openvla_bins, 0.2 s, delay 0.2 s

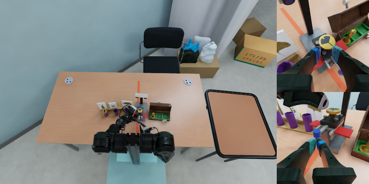R 18 255 1278, -45 -74 50, 89 -37 25, 0. L -10 159 1274, 57 -31 76, 76 54 -35, 21. Camera 1311, -1 -50 -87

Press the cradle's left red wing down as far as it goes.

134 112 126 104 129 132 0 125 134 146 123 136 120 0
